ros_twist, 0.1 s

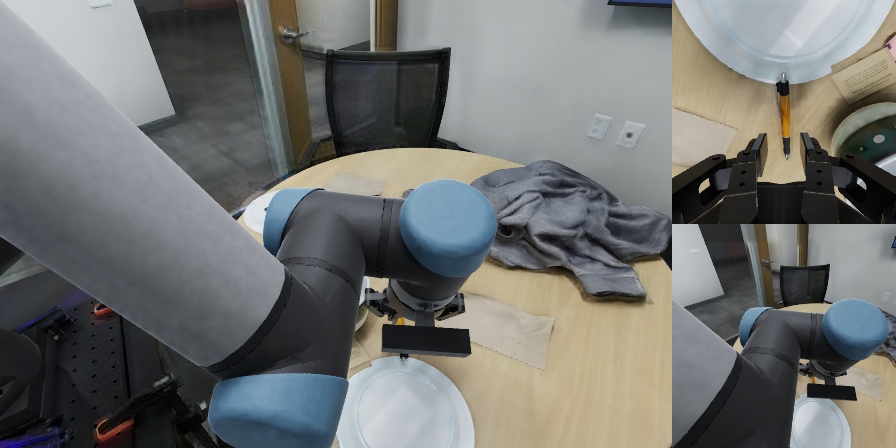R 545 -185 74, 18 32 -93, -81 59 5, 30. Camera 316 -423 524, 35 69 -63, 86 -51 -8

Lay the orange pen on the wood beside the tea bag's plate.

twist: {linear: {x: 0.002, y: 0.004, z: -0.014}, angular: {x: 0.00, y: 0.00, z: 0.00}}
gripper: {position: 0.030}
